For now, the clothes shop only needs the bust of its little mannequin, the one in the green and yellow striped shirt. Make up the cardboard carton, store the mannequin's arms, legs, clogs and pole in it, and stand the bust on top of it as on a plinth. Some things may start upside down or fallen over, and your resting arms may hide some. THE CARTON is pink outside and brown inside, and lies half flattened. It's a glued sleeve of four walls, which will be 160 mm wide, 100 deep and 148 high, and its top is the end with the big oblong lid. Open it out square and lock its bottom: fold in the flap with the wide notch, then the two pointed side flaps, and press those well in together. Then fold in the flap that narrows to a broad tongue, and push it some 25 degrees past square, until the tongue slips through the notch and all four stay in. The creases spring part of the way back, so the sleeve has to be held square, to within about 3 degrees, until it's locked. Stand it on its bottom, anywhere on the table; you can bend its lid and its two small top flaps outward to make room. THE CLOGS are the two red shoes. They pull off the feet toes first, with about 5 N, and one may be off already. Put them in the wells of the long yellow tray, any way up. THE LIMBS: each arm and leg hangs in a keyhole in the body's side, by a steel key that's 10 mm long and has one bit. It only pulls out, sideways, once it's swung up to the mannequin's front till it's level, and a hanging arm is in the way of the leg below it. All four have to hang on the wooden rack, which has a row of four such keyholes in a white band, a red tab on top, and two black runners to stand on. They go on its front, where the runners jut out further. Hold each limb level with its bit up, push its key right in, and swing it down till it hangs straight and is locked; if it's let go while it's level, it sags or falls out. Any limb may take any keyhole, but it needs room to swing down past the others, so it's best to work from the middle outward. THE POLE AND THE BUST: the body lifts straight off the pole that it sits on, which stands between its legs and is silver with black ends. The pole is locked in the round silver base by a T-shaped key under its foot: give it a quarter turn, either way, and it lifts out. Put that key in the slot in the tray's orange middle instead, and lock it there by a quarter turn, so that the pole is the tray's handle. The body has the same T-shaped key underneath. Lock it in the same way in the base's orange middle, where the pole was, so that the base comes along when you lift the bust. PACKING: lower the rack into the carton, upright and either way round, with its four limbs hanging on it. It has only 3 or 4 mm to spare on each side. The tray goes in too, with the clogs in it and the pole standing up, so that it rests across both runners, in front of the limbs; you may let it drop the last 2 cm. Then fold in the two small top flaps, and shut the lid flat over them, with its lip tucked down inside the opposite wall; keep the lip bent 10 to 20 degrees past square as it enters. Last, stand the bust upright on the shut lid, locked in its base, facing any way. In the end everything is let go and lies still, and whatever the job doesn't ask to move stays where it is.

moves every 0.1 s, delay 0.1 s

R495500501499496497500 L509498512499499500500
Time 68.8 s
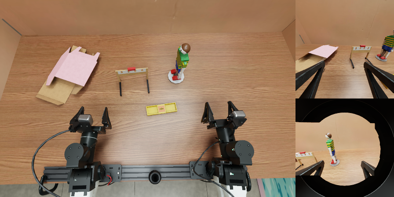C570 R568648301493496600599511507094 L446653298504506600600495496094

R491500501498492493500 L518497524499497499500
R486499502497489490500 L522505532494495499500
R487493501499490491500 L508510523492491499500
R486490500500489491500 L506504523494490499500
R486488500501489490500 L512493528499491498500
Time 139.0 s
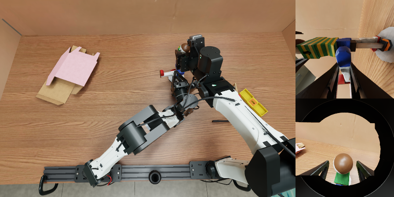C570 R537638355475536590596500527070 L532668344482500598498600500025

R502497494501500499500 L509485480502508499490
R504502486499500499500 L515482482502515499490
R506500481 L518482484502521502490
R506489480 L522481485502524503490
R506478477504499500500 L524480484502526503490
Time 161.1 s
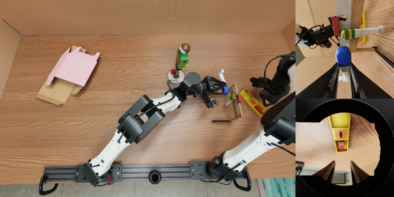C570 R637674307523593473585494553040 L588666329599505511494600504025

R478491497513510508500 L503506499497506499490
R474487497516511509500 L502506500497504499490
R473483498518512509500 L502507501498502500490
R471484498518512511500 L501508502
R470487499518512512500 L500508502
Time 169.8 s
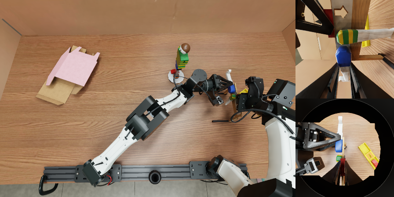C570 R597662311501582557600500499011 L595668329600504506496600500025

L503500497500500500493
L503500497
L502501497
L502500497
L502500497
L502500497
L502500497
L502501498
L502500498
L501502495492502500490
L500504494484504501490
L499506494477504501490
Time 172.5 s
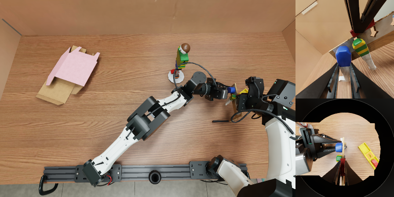C570 R597662311500582557600500500011 L595674325600508500496547412025

L496495483471505500490
L496489483471506500490
L497492486475505500490
L498494489479504501490
L498495491486503500490
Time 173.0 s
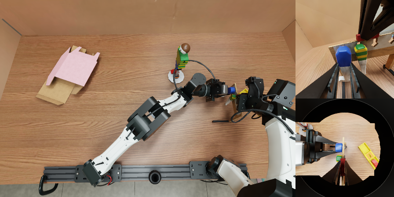C570 R597662311500582557600500500011 L595675323600508497496517402025

L498497493487502500490
L499500495487501501490
L499501495489501501490
L498500496493502501490
L498501497496502500490
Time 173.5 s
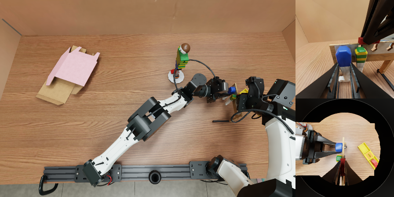C570 R597662311501582557600500499011 L595674322600508496496504400025

L498500497
L498500497
L498501497
L498500498
L498501498
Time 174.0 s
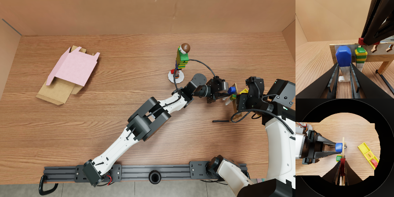C570 R597662311501582557600500499011 L595674322600508496496502400025

L498500498
L498501498
L498501498
L498501499
L498501499
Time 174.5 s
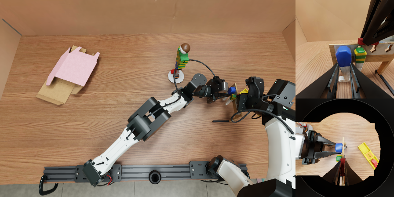C570 R597662311501582557600500499011 L595674321600507495495502400025

L498501499
hold
hold
hold
hold
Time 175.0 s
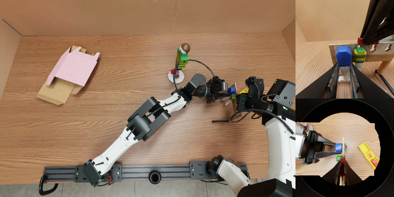C570 R597662311500582557600500499011 L595675321600507495495502400025

hold
R501500500500500500528 L500500499500500501514
R501500500501500500528 L500500499500500501509
R503500499500501499520 L500498501500499500505
R508502497499503497500 L501493506502497499500
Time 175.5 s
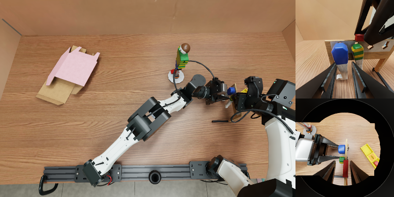C570 R595662312496581558600503502038 L595677319599509492492500400034

R508502496498503497500 L501493507502496499500
R508503496498503497500 L501493507502497499500
R508502497498503497500 L501493507502497499500
R506502497498503498500 L501493506501497499500
R504501498 L501493505
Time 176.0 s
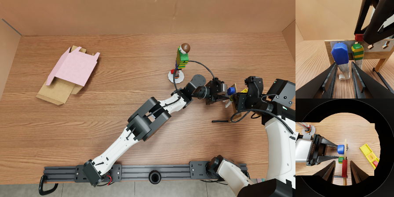C570 R596662312499582558600501501038 L595677320599509493493501400034

R502501499 L501493504
L501493502
R501490499502500499500 L497485505502499498500
R502479500504499498500 L493478508503499497500
R502475499505499498500 L488479509503499497500
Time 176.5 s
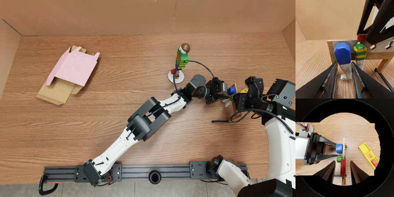C570 R596662310500583556600501500038 L595675321600508495495501400034

R504472500507498498500 L485484507502499498500
R502473496506498499500 L475494507502499499500
R499474494504498499500 L468502506
R497473494505497499500 L460504500500500501508
R498472495505497499500 L455503495500501501508
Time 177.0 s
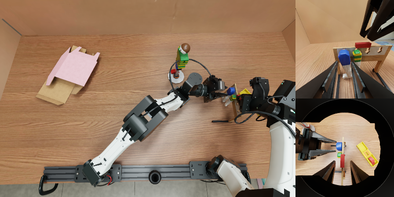C570 R597655307501582558600499499038 L587671321600506497497504400037

R498475496505498499500 L456500491
R488472502506499499532 L455499490
R478469506506500499532 L454501490499502500500
R472466508506503499515 L452502490
R481474506505504500500 L465503493
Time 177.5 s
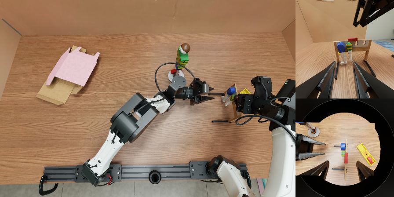C570 R592647307501580561600497502070 L570670317600505498498505400041

R482475508506506500500 L465502494
R477474512507506500500 L461501493
R470468516510506501500 L453500493498502499500
R481472512509507501500 L464500496
R482475513508509501500 L464501497498502500500
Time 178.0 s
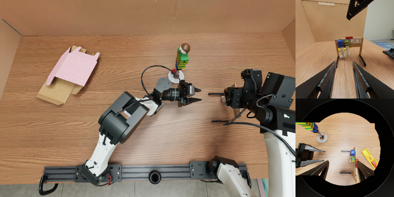C570 R581641311502576565600497500070 L557668316600504499498506400041

R477477515508508501500 L460500496497502501500
R470476519509508501500 L452497498497502500500
R483482514506508501500 L465497499
R483483516507510501500 L466498501497503500500
R478480518509510501500 L463499502495503501500
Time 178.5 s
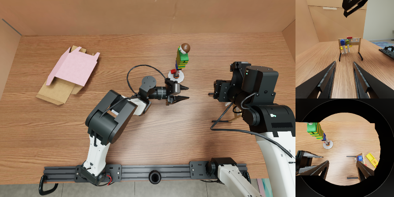C570 R570636316506571570600497495070 L544666317600503499499506400041

R470477521510509501500 L455497507495503501500
R472478522511510501500 L458491513496502500500
R474480523511511501500 L463488515497503499500
R475481522511512501500 L467486517498504499500
R483483518510511501500 L474487514498504499500
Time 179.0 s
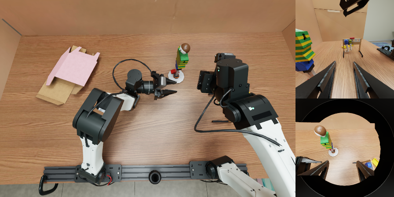C570 R555631324509563577599497490070 L529662325600503500500504400041

R482484520511511501500 L477487520499504499500
R479484523513511500500 L478491526497504499500
R472485527514511500500 L475493533496503499500
R475490527514511499500 L475498535494502500500
R479492527514512499500 L479505534492502501500
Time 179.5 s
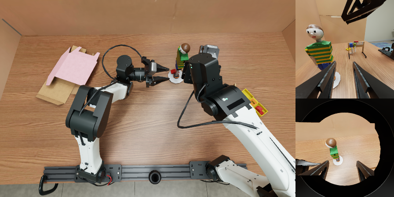C570 R544628334517551584598499481070 L521652338600500500500507400041

R484493523513511499500 L483505530493503500500
R489493518511510499500 L486506523494503500500
R492497514509508498500 L489509519493503500500
R493500513508507498500 L491511517493503501500
R493504511507506498500 L493512515492502501500
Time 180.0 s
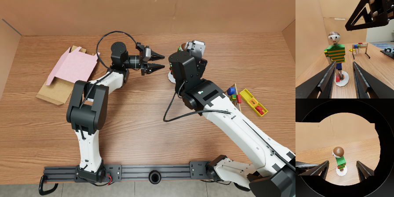C570 R538628342525539589596501472070 L518647348600499499499507400041

R495508508504505497500 L492512513493502501500
R496511505502504497500 L492513512494502501500
R496513504501503497500 L492515512494502501500
R496514504501503497500 L492516511494501501500
R496514504501503496500 L492516510493501501500
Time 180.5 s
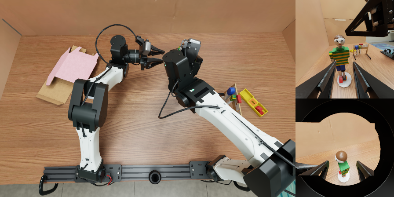C570 R537629346529533590595503468070 L517645351600499497497507400041

R495515504501502496500 L492515511493501500500
R496513502500502496500 L493516509493501500500
R498512500498501496500 L493519507492501501500
R498509499498501497500 L493520505492501501500
R498508499499500497500 L493519505494501501500
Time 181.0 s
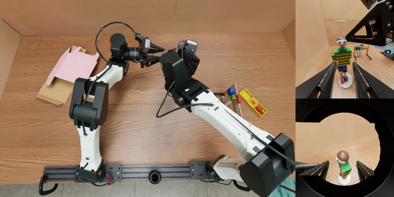C570 R536631347532531590594503466070 L517644353600498497497506400041

R498508499499500497500 L493519505494501501500
R498508499498500497500 L493519505494501501500
R498507499 L494517504495500501500
R499504499 L496509502497500501500
R500502499 L499503500
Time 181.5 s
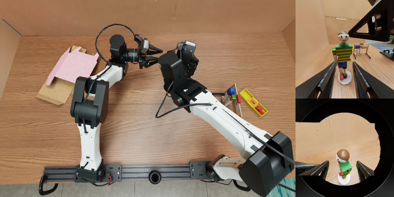C570 R535632347532531589594501466070 L515648354600499497497501400041

R500502499
hold
hold
hold
hold
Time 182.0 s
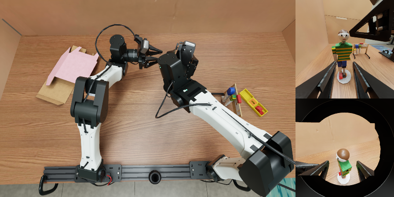C570 R535633347532531589594500466070 L515649354600499497497500400041

hold
hold
R502497510501500502500
R503494518502499503500
R504490523503498504500
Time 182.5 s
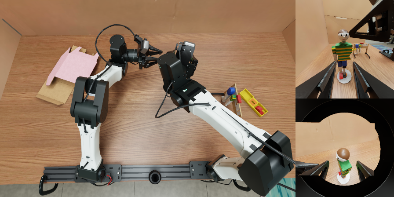C570 R535635348532532589594498466070 L515649354600500497497501400041

R503484521504498505500
R502485518504499504500
R501489515504499503500
R503494513503499502500
R504495512
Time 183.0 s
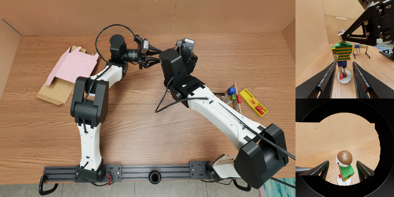C570 R536636352532532589594499467070 L515649354600500497497501400041

R504496511502500501500
R504499510
R504501510500500501500
R505498509
R504495507
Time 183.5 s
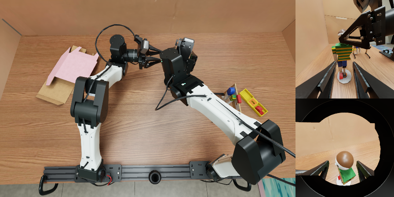C570 R537638354533532589594498466070 L515649354600500497497501400041

R503493506
R502492506502500502500
R502492506502500502500
R502492506502500502500
R502491505502499502500
R500491505502499502500
R499492503
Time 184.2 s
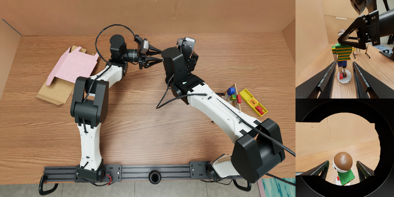C570 R538638355533533589594498466070 L515649354600500497497501400041

R498494502
R499497501
hold
R500499500501500500464
R500499500501500500464
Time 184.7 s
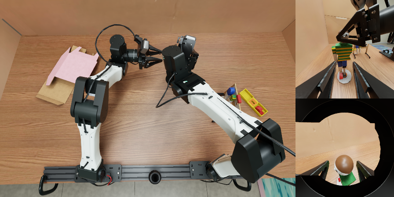C570 R537636356532532589594500467052 L515649354600500497497501400041

R501501499500500500483
R501502499499501500494
R501502499499501500494
R501501499500501500493
hold
R501501499500501500504
R501502499
R501501499500500500490
hold
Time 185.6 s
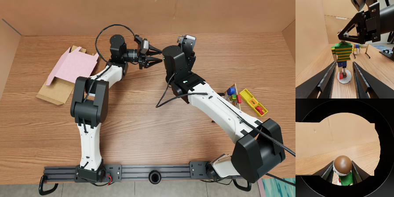C570 R537636356531531590594500467042 L515649354600500497497501400041

R501501499500500499504
R501501499
R501502499
R501502499500501500490
R501502499
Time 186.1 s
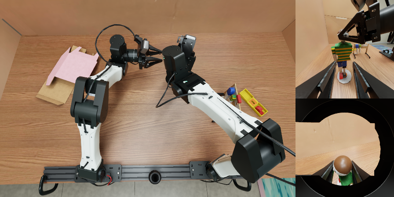C570 R537636356532531590594500467042 L515649354600500497497501400041

R501502499500500500504
hold
R500502499499500500490
hold
R500501499499500500504
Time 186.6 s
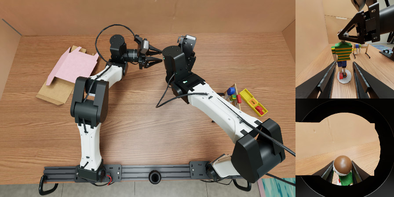C570 R538636356532531590594500466041 L515649354600500497497501400041

R502516495494499497500
R504530491490499495500
R504532490489499494490
R503527490491492495490
R502523490492486496504
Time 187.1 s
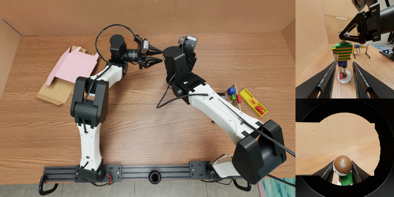C570 R538636355532531590594502466041 L515649354600500497497501400041

R501525492491480495500
R498527496489477494500
R496528497489476493490
R494529497490475493490
R494529496490474493504
